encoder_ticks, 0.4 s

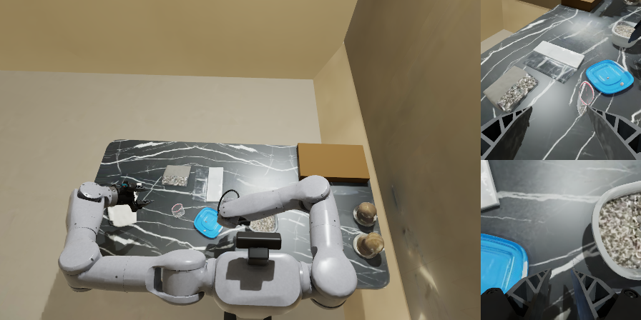R joints -9 -86 -21 -100 160 -28 -76, 312 75 82, 24 -7 -97, -28 -96 0, 20. L joints 60 -1 -36 -68 -56 -11 -68, 370 448 183, 39 -63 -67, -85 -53 0, 58. Camera -154 38 1305, 54 2 -84, 4 -100 0
1940,1074,1814,915,3865,1727,1181,20,2728,2036,1643,1272,1406,1921,1270,58

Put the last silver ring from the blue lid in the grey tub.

1879,835,1821,1161,3878,1760,1174,20,2728,2036,1643,1272,1406,1921,1270,58
